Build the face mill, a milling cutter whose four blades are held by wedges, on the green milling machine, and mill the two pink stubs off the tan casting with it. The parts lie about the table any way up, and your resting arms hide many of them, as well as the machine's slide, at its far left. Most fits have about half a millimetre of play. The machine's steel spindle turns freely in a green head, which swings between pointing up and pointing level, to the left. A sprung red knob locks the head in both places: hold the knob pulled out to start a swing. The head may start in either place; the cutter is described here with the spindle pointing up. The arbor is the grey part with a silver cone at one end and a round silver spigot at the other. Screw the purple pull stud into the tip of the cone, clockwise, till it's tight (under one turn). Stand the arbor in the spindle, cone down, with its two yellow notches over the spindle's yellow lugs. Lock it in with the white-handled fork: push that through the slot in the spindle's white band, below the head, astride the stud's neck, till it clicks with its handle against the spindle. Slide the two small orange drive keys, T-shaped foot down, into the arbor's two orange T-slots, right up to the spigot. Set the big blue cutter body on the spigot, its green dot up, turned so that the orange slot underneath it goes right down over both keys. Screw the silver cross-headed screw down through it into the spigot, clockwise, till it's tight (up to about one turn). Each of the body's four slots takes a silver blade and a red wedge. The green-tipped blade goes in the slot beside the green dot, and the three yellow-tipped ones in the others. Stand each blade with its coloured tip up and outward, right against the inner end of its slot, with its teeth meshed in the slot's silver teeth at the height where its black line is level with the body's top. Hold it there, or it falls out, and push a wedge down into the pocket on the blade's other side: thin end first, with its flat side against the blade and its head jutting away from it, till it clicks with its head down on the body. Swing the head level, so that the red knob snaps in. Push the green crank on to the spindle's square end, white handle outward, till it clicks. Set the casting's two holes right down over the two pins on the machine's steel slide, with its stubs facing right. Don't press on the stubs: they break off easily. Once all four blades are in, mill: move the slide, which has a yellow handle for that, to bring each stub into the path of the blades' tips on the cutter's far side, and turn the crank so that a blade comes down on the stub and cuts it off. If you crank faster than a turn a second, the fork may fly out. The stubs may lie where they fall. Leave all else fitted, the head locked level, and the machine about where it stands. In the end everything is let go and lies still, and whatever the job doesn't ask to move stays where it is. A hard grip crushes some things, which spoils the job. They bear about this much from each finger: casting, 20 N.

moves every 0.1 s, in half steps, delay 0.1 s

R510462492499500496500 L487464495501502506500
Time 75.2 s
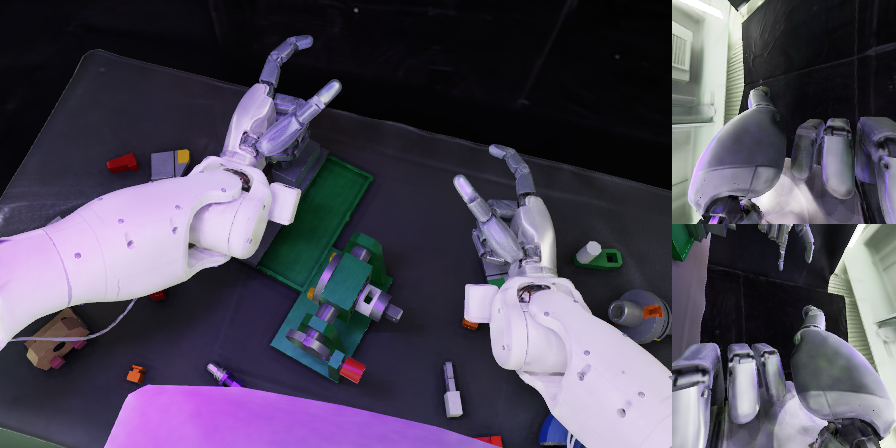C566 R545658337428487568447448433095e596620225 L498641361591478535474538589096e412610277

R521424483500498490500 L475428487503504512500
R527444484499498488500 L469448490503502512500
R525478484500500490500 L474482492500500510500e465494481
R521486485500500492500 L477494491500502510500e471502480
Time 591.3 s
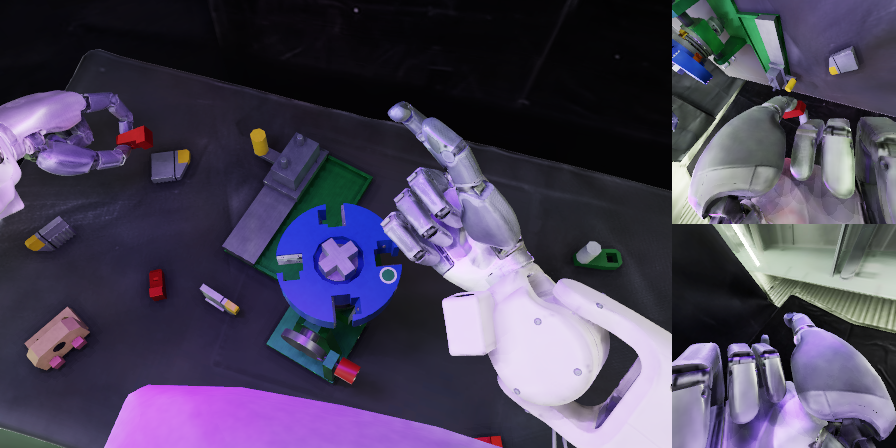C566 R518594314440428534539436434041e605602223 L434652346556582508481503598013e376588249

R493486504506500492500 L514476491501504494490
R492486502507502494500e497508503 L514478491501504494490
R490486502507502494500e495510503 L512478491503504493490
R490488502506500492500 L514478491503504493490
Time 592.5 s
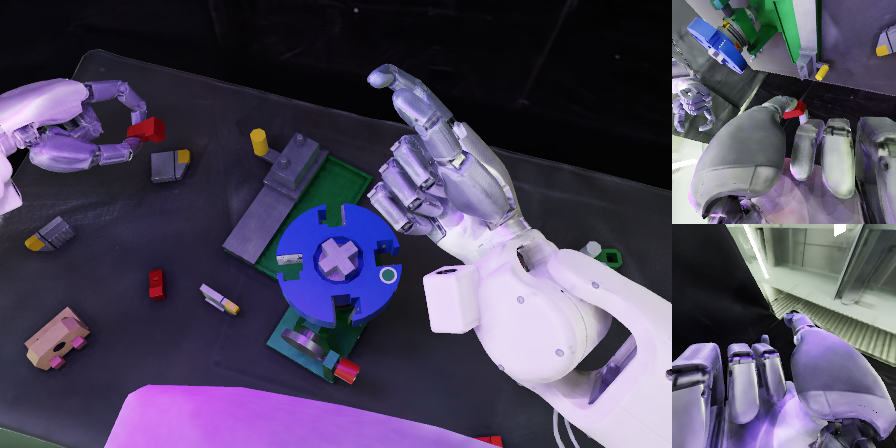C566 R512586315431433526529441424041e604600227 L443638340568574504492502600013e374585245

R493490504506500492500e497506503 L513480493503504493490
R491492504506500492500e495508505 L511478493503504493490
R490496502507502494500 L512476491503506493490
R492496502507502494500 L514476491503506493490
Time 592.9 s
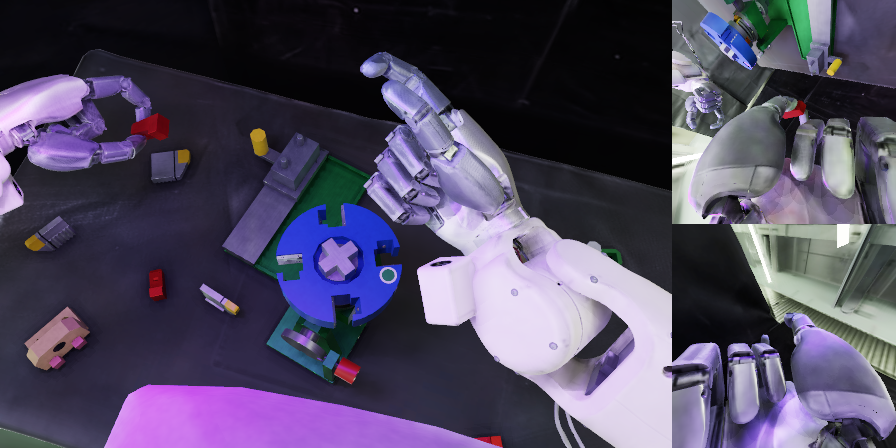C566 R510584316427436523524444421041e603601228 L446633338572569503496500600013e373584244

R492496502506500492500 L514478491501504494490
R491494504506500492500 L514478491501504494490
R491494504507502494500 L514478491503504493490
R490496502507502494500 L514476491503504493490
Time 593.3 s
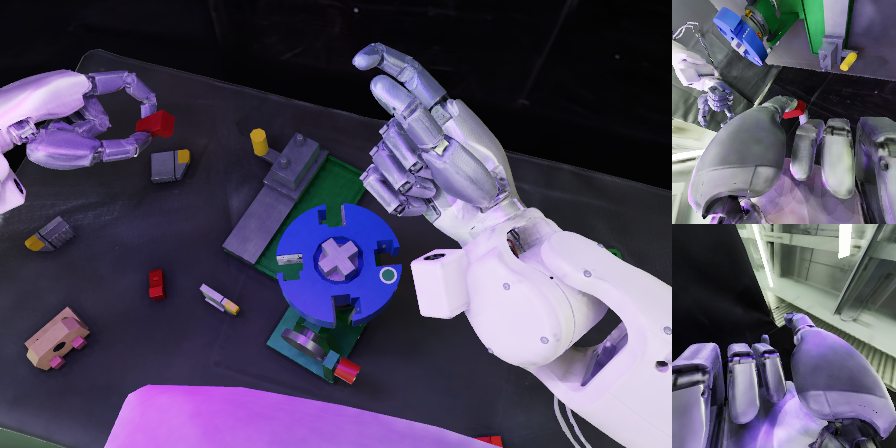C566 R509583316424438520521447418041e602600230 L449629336575566501499499600013e373584243

R492496502505500493500 L513478493503504493490
R492498502505500493500 L512480491503506493490
R492502502507502494500 L512478491503506493490
R490502502507502494500 L512476491501504494490
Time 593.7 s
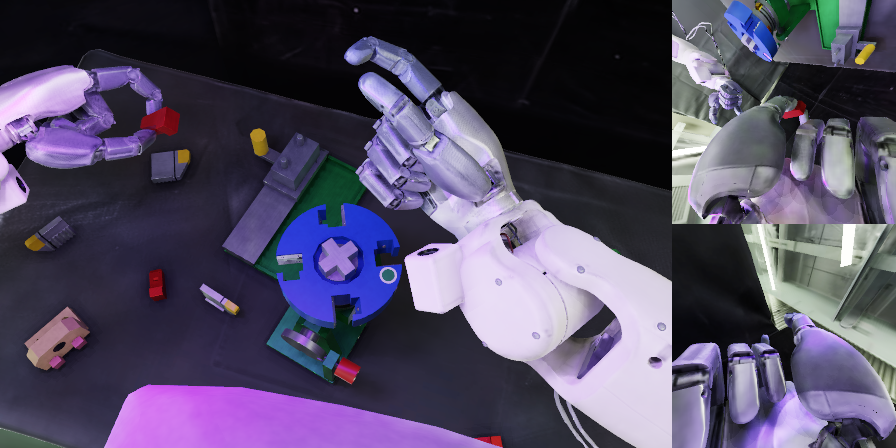C566 R507582317421441518518450415041e601599231 L452624334578562499503497600013e373583243

R491502504506502492500 L514478491501504494490
R493502504506502492500 L514478491503504493490
R492502502507500494500 L514476491503506493490
R490500502507500494500 L514476491503506493490
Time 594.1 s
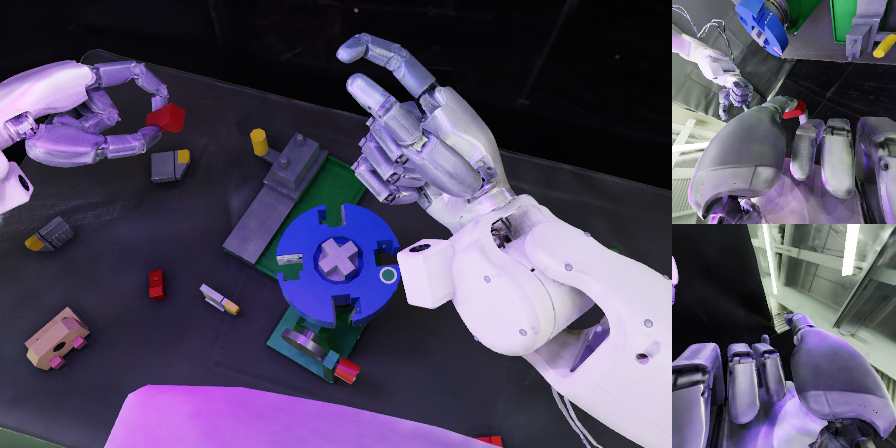C566 R505583317419444516514453413041e600599232 L455620332581558497506496600013e373583242

R490500502506500492500 L512480491503504493490
R492504502506502492500e495510503 L513480493503504493490
R493506504507502494500e495514503 L514476491500504492490
R491508504505502495500 L514476491500504492490
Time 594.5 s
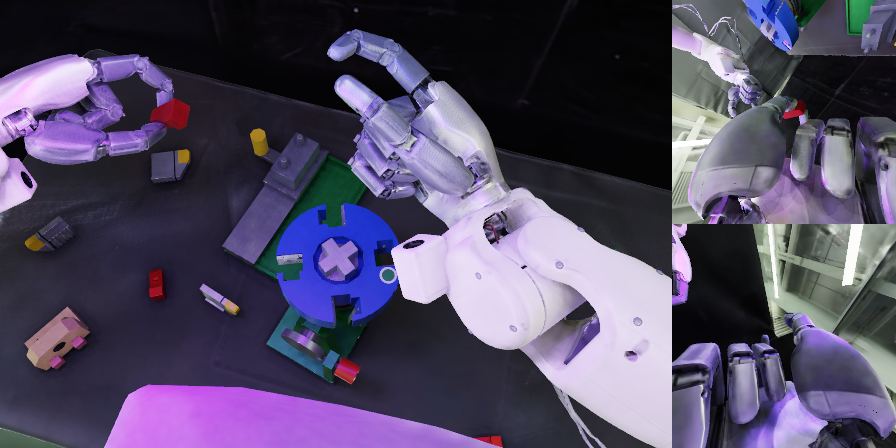C566 R503583318416448514512457410041e599599234 L458615330584554495510494599013e373582242

R490506502506500492500 L512478491503504493490
R492508502506500492500 L514478491503506493490
R492506502507502494500 L514476491503506493490
R490506502507502494500 L514476491503504493490
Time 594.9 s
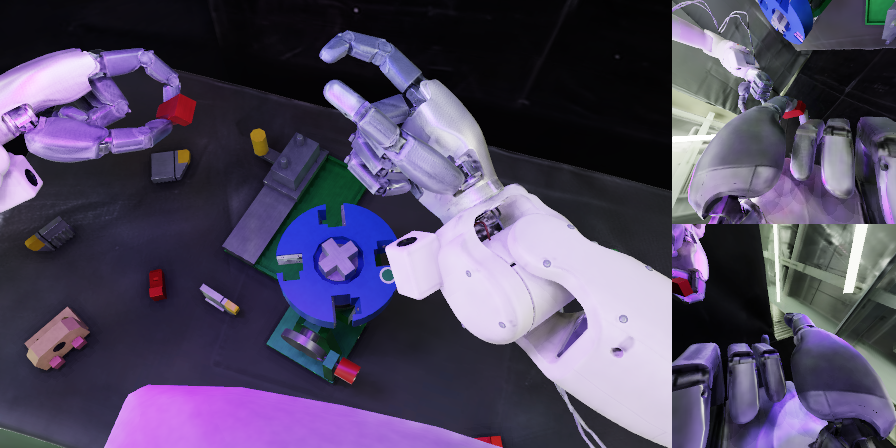C566 R502585318413452512509461408041e598600235 L460611328586550492513493599013e373582242

R490506502505500495500 L512480491503504493490
R489512505510502490500 L507488496
R483518506513502487500 L502496500
R480518504513502485500
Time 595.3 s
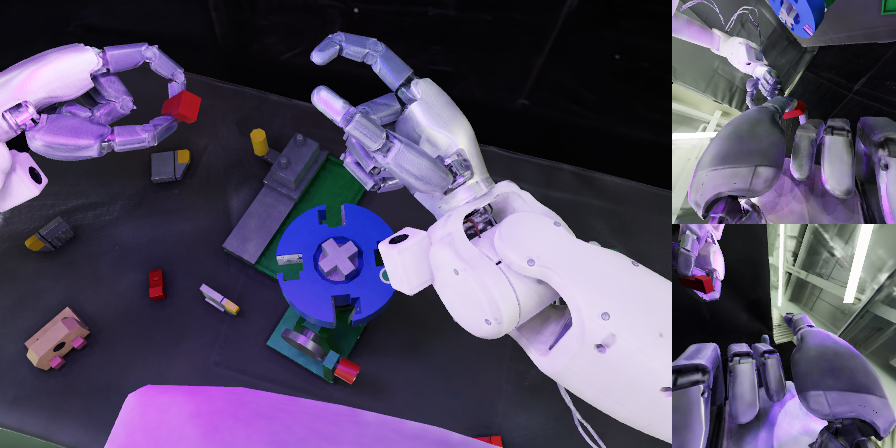C566 R499587319411457510505467406041e597600237 L463608327588547491515491598013e373582242

R484514503511502487500e489512507
R485514505512502489500e489516507
R483520506513502487500
R480520504515502484500
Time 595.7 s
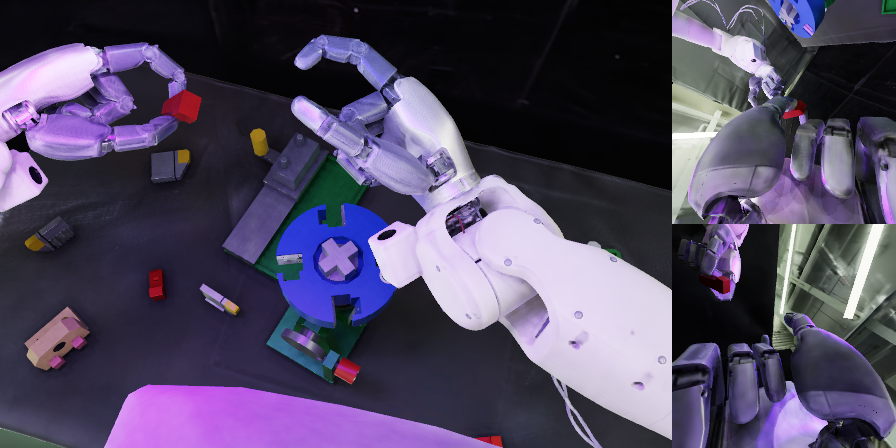C566 R495591320407465508501476403041e595601239 L463608327588547491515491598013e373582242

R484514503512502489500
R484514503512502489500
R483518506513502487500
R481518506513502487500
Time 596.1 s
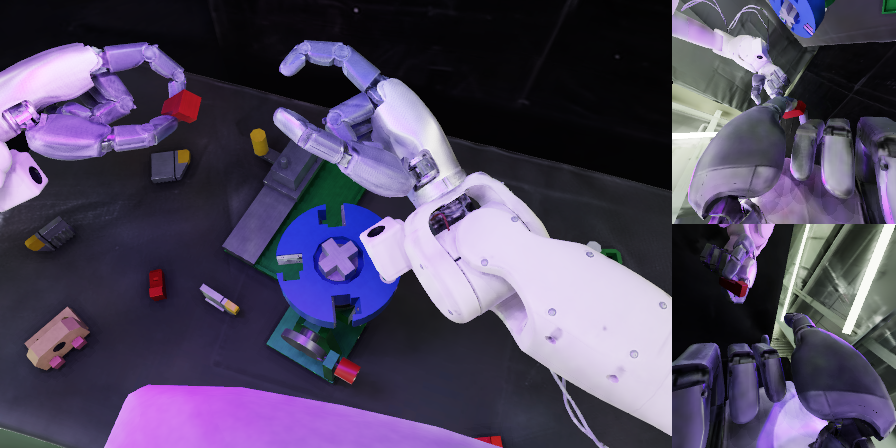C566 R492594321404473507498484401041e593600241 L463608327588547491515491598013e373582242

R484514503511502487500e489512507
R484514503512502489500e491514504
R485516505512502489500
R484514503510502490500
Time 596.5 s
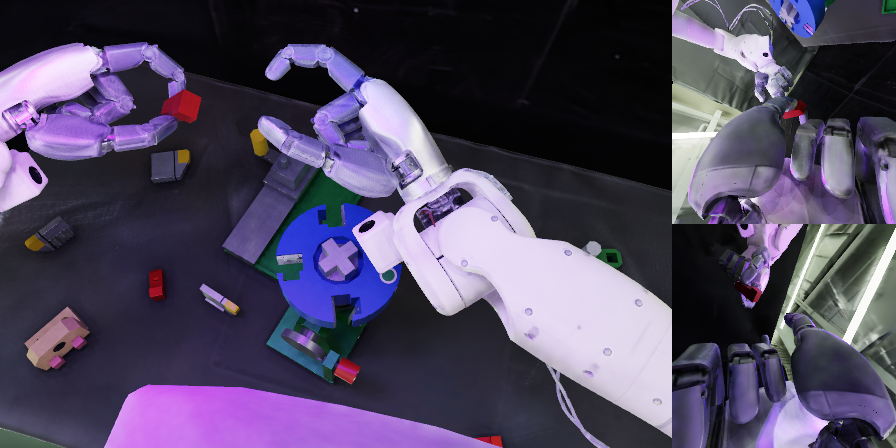C566 R488598322402482506495495400041e590602243 L463608327588547491515491598013e373582242

R486512503510502490500
R486510503508502490500
R486506503507502494500
R486506503505500497500e491512504
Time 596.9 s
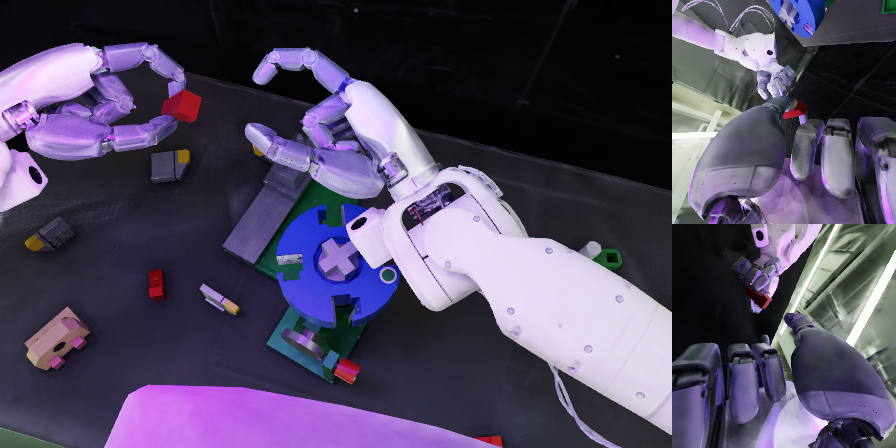C566 R485601323401489507493502400041e588601245 L463608327588547491515491598013e373582242

R488504501503500497500e492514502
R490504500502500498500
R490504502503500497500
R490504502
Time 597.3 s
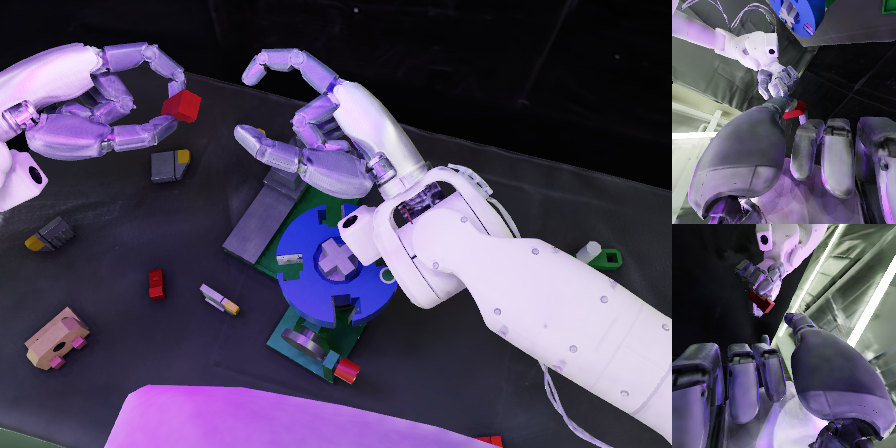C566 R483602323401491506493505400041e586603246 L463608327588547491515491598013e373582242

R490502500502500498500
R492502502502500498500
R494502501503502497500
R494502501
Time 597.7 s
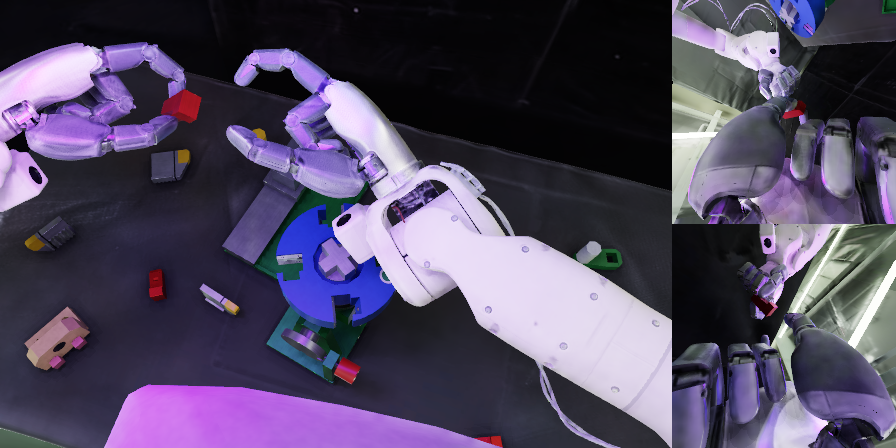C566 R481603324400493507493507400041e585603247 L463608327588547491515491598013e373582242

R492502502
R492502502502500498500
R494502499
R494502501502500498500
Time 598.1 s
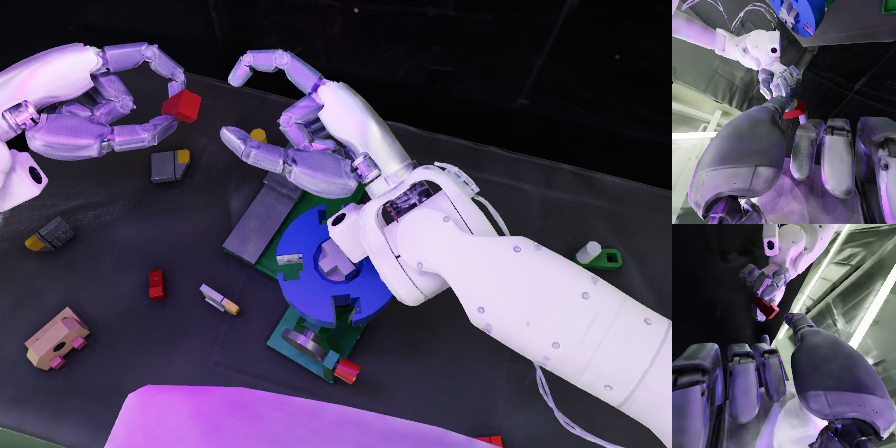C566 R480603324400494507493508401041e584603248 L463608327588547491515491598012e373582242

R492502502
R492502502503500497500e496510501
R494502501e496510499
R496502501
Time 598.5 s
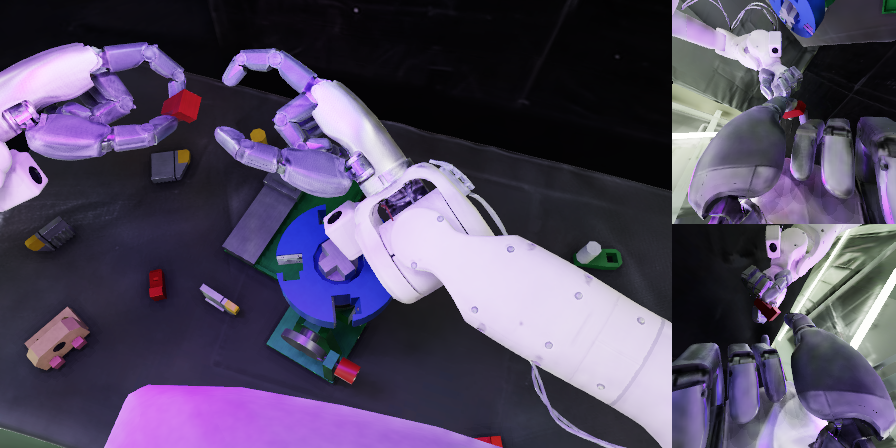C566 R479603324400496507493510401041e583603248 L463608327588547491515491598012e373582242

hold
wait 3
R492500500499502496500
R485498499501504494500
R484496500501504494500
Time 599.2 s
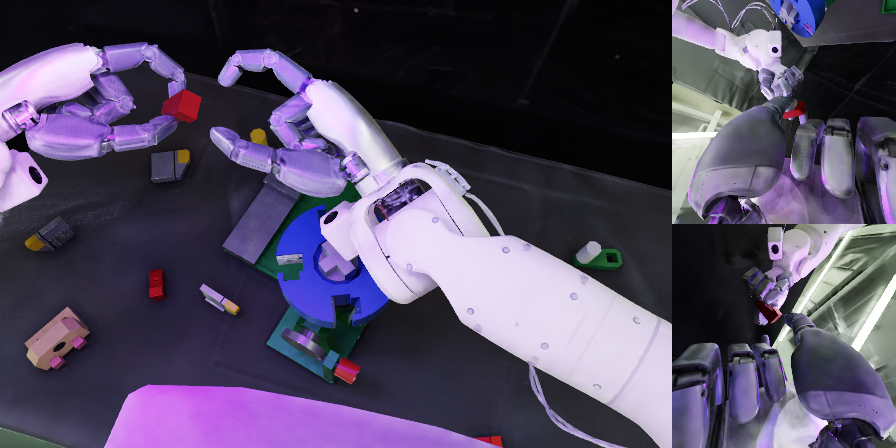C566 R477604324400498508492510401041e582603249 L463608327588547491515491598012e373582242

R486498501499504494500
R488498501
R490498500499502496500
R490498500
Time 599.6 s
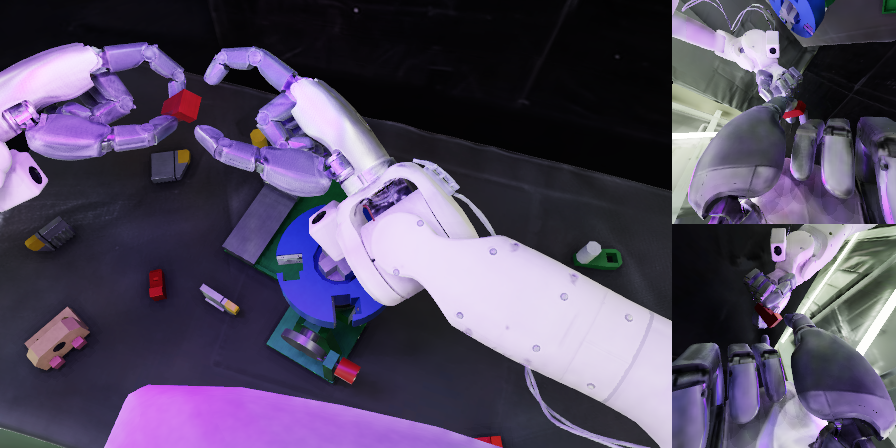C566 R474603324401501510490510401041e581601250 L463608327588547491515491598012e373582242

R492498500
R492500500
R492500502
R492500502
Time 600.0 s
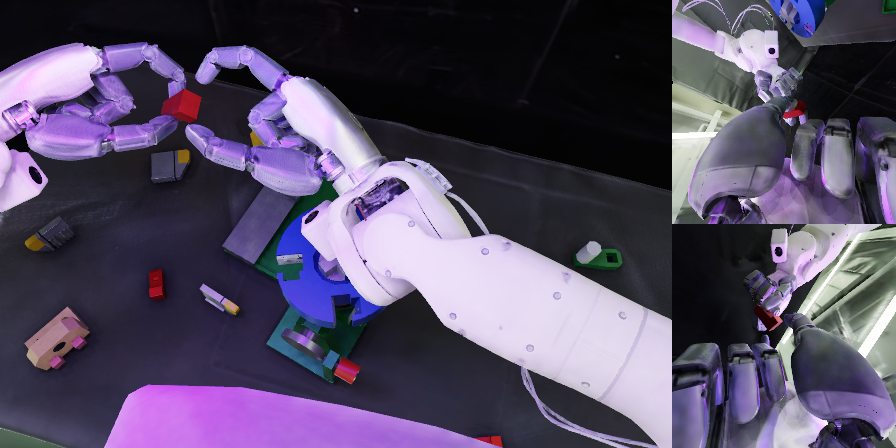C566 R472603324401502511490510401041e580601251 L463608327588547491515491598012e373582242

R494500499
R494500499
R492500502
R492500502
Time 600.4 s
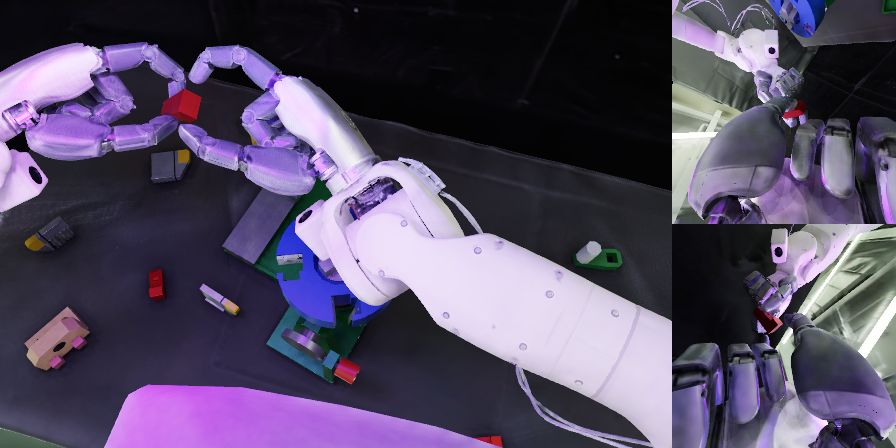C566 R471603324401502511490510401041e579601252 L463608327588547491515491598012e373582242

R496500501
R496500501
R494500499
R492500500
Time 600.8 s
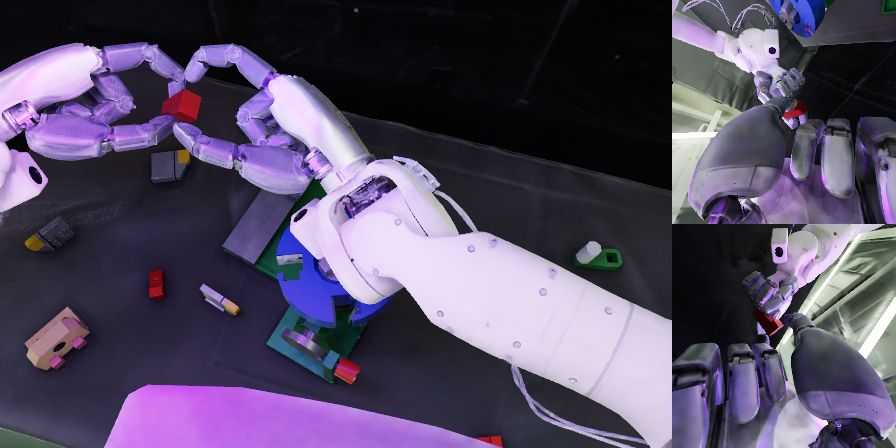C566 R470603325401502511490510401041e578601252 L463608327588547491515491598012e373582242

R494502501
R498502500502500500460
R500500500502500500460
R500500500500500500484
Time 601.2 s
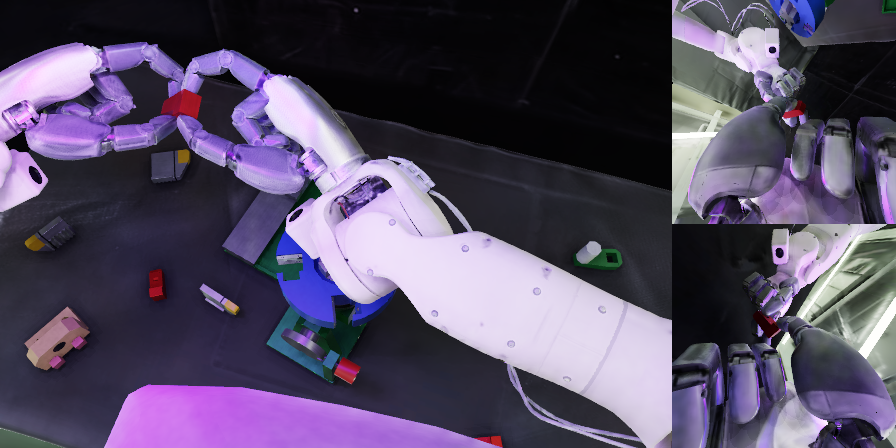C566 R469603325401502511490510401019e577601253 L463608327588547491515491598013e373582242

R500500500500500500484
R500500500500500500484
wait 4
L500500500498500500520
L500500500500500500520
L500500500500500500513
hold
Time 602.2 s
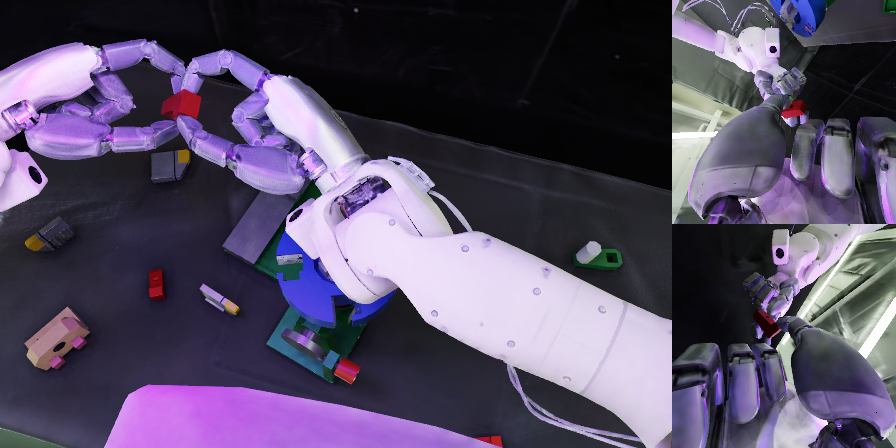C566 R469603325401502511490510401019e577601253 L463607327588547491515491598026e373582242

hold
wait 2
L490494500
L480490502
L476486503
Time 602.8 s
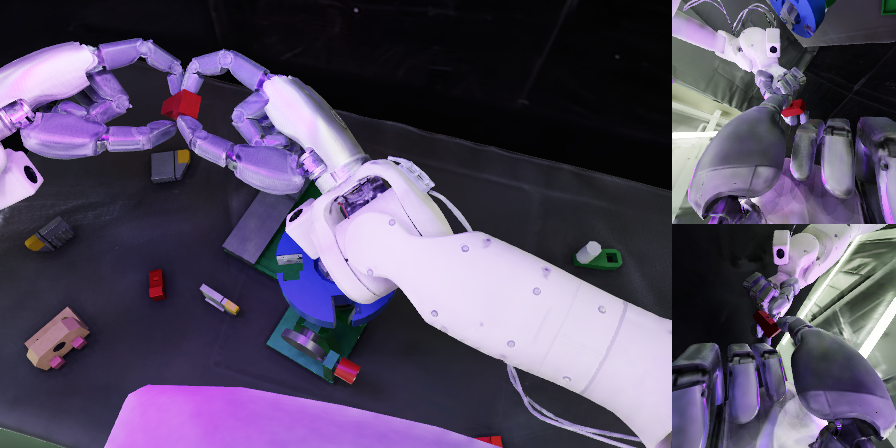C566 R469603325401502511490510401019e577601253 L461607327588547491515492599027e372582242

L476486501
L476486501
L473492500501502504500
L473500498504502507500
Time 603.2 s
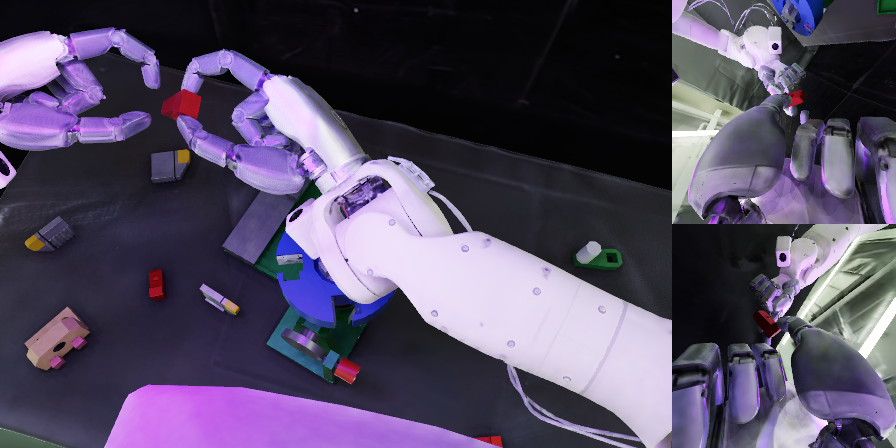C566 R469603325401502511490510401019e577601253 L456604328587548491515492598027e372581239

L472502496504502507500
L472502496502502508500
L475502497501502506500
L488512494504504507500
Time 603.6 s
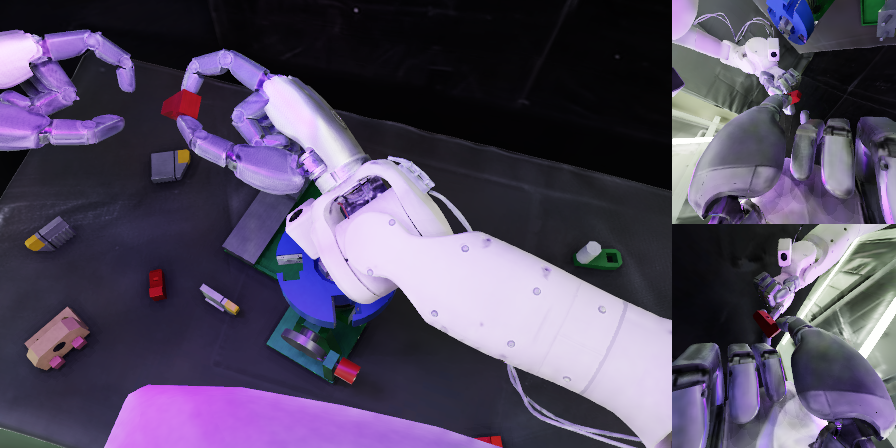C566 R469603325401502511490510401019e577601253 L450605327584553490517491598027e371580237

L500522492505504511500
L502524489503504512500
L500526492502504510500
L500528492502504510500
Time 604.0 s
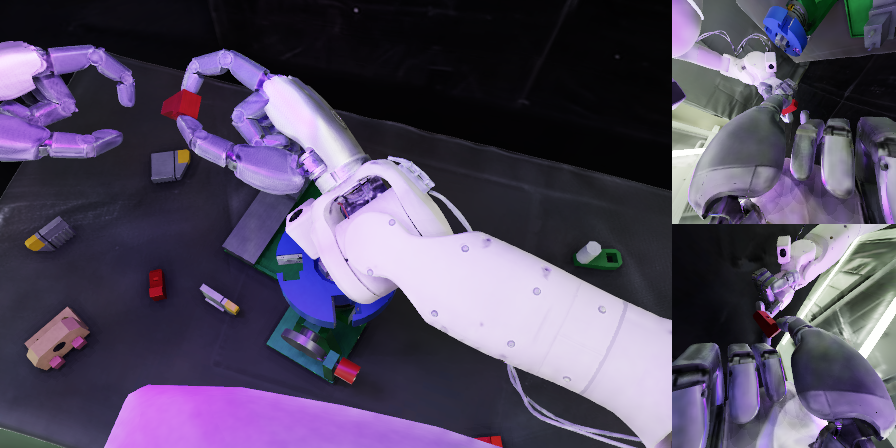C566 R469603325401502511490510401019e577601253 L449609325580559489521490597027e371579236

L502524491505504511500
L504524491505504511500
L504526491502504510500
L504526491502504510500
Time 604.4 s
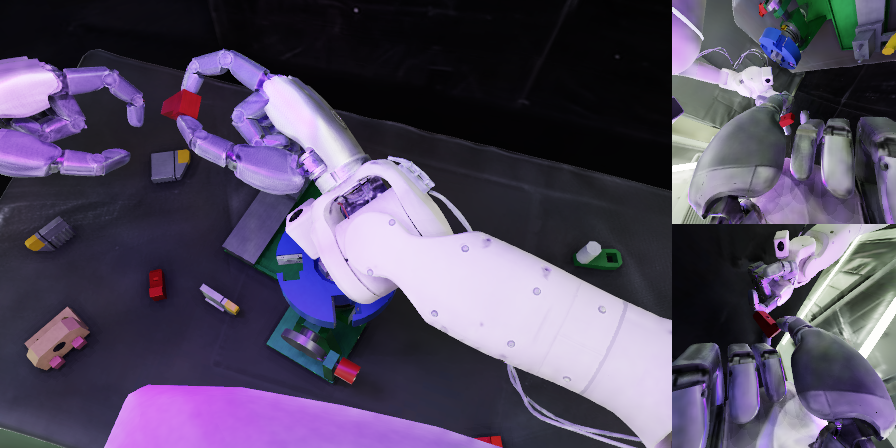C566 R469603325401502511490510401019e577601253 L450614323574566489525489596027e371580237

L504526491502504510500
L504526491504504509500
L505526493505504511500
L503518495502502508500
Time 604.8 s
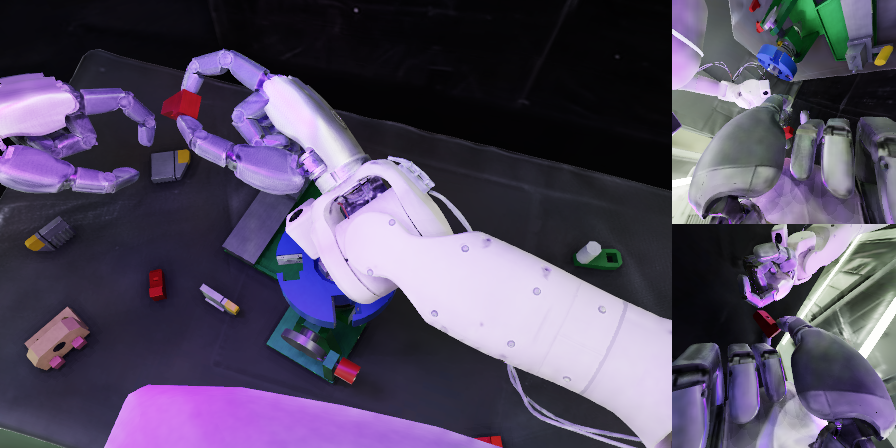C566 R469603325401502511490510401019e577601253 L451620322569572488528489595027e371580237

L505518493501502506500
L504524491502504510500
L504526491503504512500
L504526491502504510500
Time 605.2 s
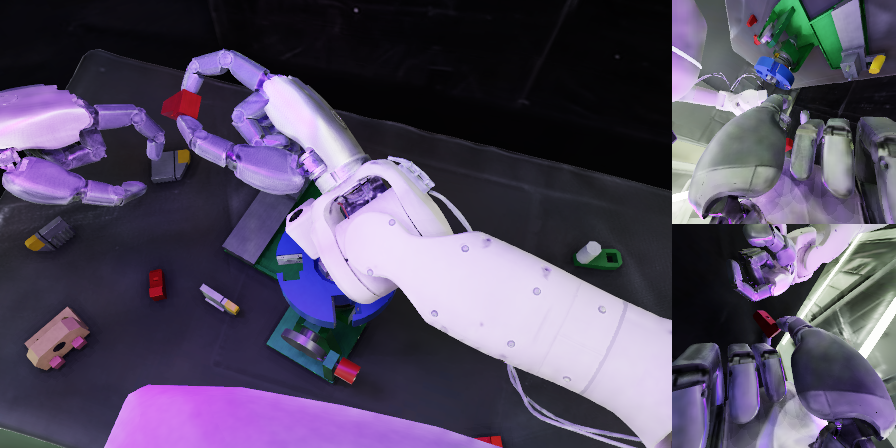C566 R469603325401502511490510401019e577601253 L451624320563576488531489594027e371580237

L505526493504504509500
L506526492505504511500
L505518493502502508500
L503518493501502506500
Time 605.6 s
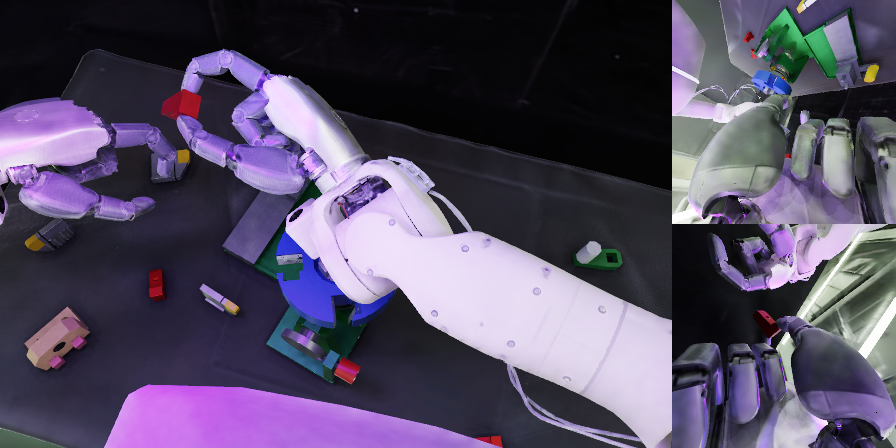C566 R469603325401502511490510401019e577601253 L452629318557581488535489593027e371581238

L503524493502504510500
L504526491503504512500
L506526490502504510500
L506526490504504509500
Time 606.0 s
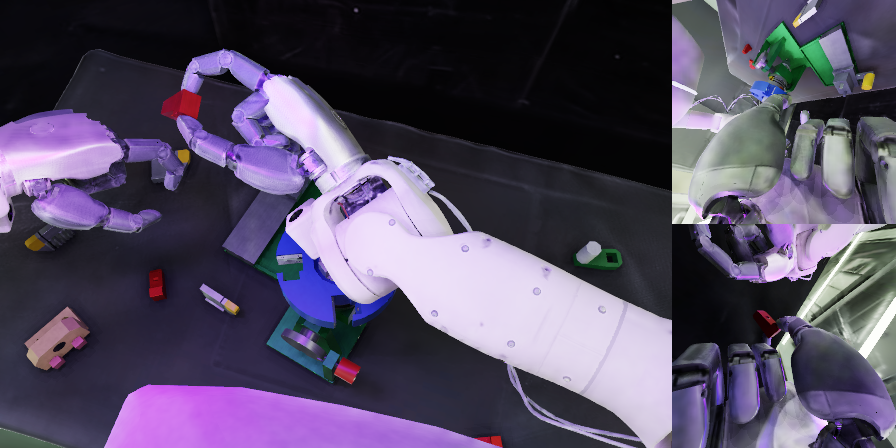C566 R469603325401502511490510401019e577601253 L453633317552585488537490592027e371581239

L504526491505504511500
L503518493502502508500
L505518493501502506500
L505524493502504510500
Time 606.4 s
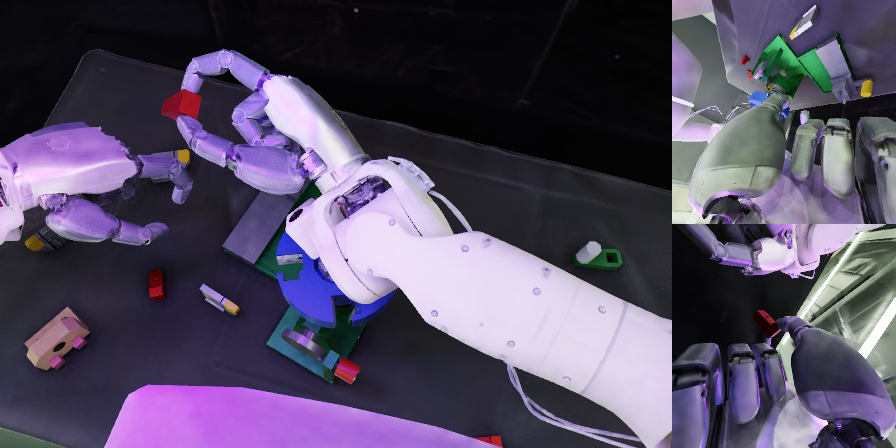C566 R469603325401502511490510401019e577601253 L454639315545589489540491591027e372582240

L505526493502504510500
L504528491502504510500
L506526490505504511500
L506526490505504511500
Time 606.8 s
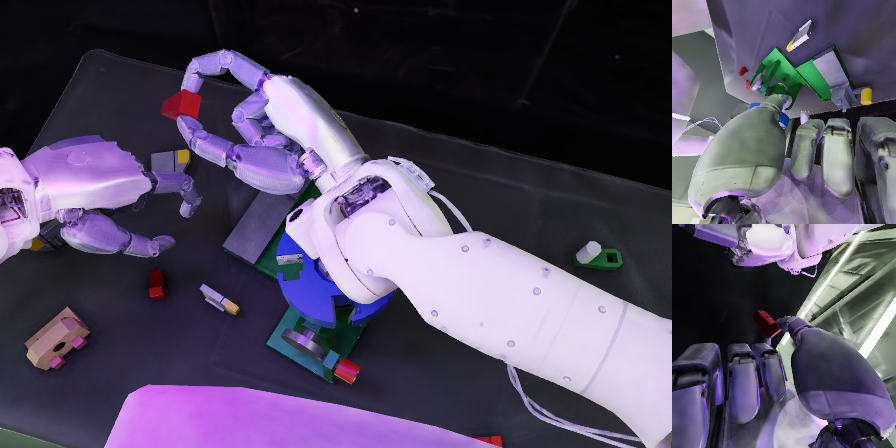C566 R469603325401502511490510401019e577601253 L455644314539592490543492590027e372582241

L503518493501502506500
L503518493501502506500
L504524491502504510500
L506526490503504512500
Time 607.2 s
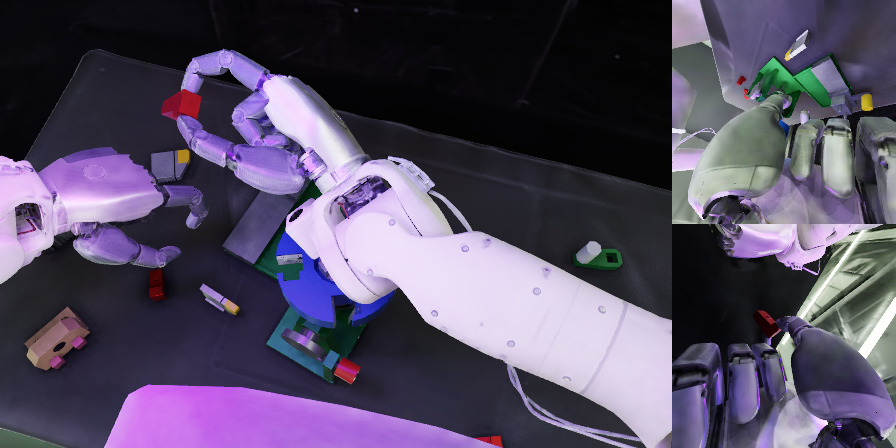C566 R469603325401502511490510401019e577601253 L456649312531595491546493589027e373583242

L504526491503504512500
L504526491502504510500
L506526490504504509500
L505518493502504508500
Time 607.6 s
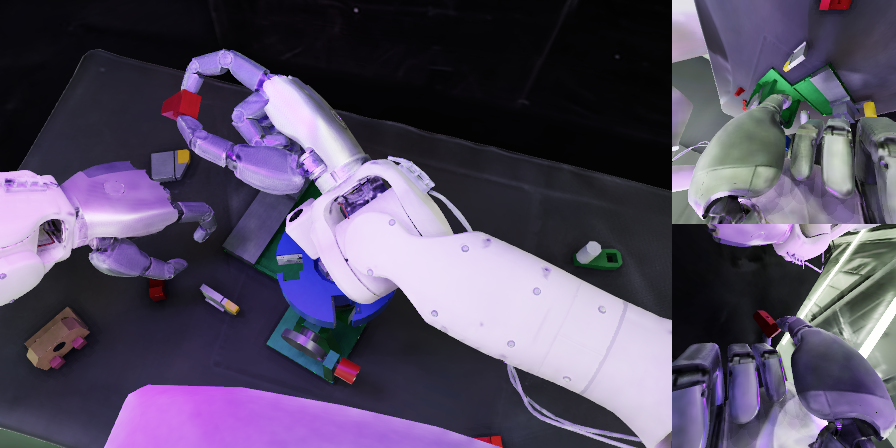C566 R469603325401502511490510401019e577601253 L457654310523597493549495587027e373585244

L503518493502502508500
L505524493504504509500
L506528490502504510500
L504526491502504510500
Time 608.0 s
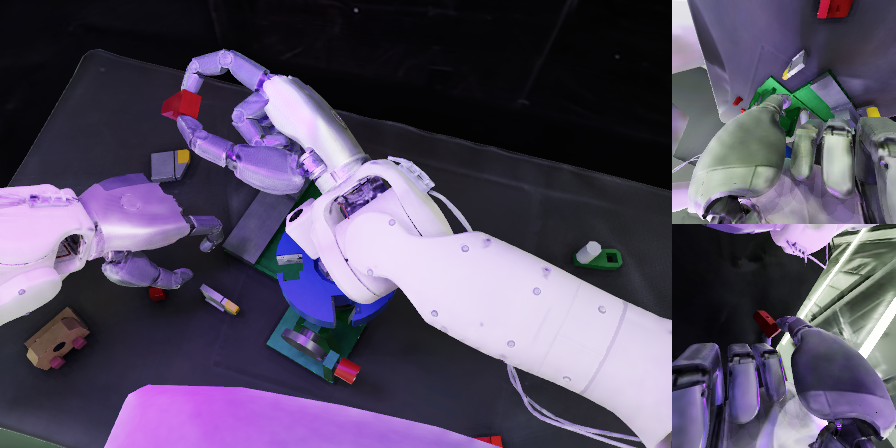C566 R469603325401502511490510401019e577601253 L458659309517598495551496586027e374586246

L504526491502504510500
L504524491502504510500
L505520493502504508500
L505518495
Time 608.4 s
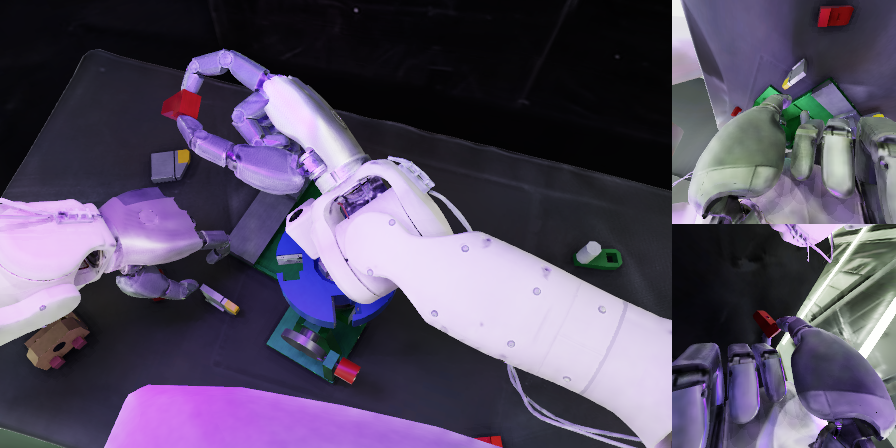C566 R469603325401502511490510401019e577601253 L458664307509599496554498584027e375588248

L503520495501500504500
L501518496503502505500
L501516496
L503514497500500502500
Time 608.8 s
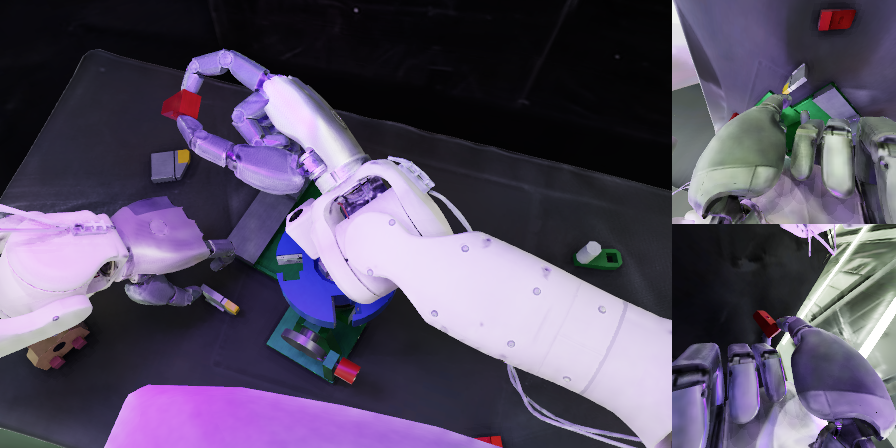C566 R469603325401502511490510401019e577601253 L459668306506600497555499584027e376590249

L502514498501500504500
L502512498
L502510498500502502500
L502510498
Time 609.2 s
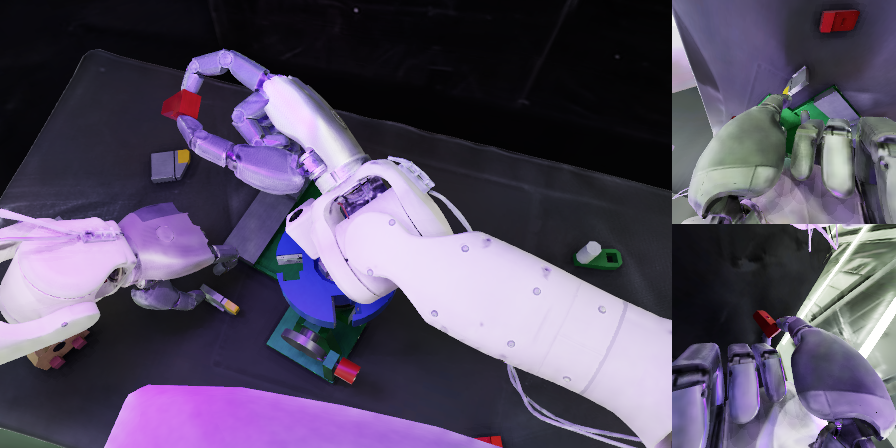C566 R469603325401502511490510401019e577601253 L459670306504600498555500584027e377591250

L502510498500502502500
L502508498
L500506498
L500508500500500502500
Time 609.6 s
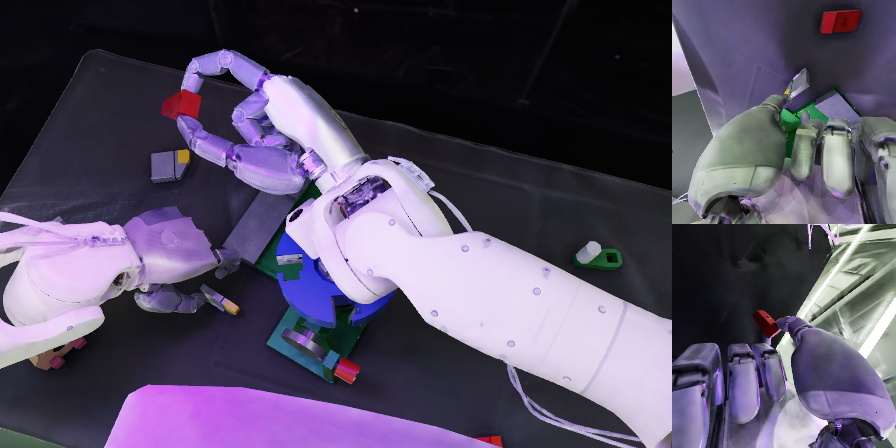C566 R469603325401502511490510401019e577601253 L459672305503600498556500583027e377591251

L502508500
L502506498
L500506498500500502500
L502508498
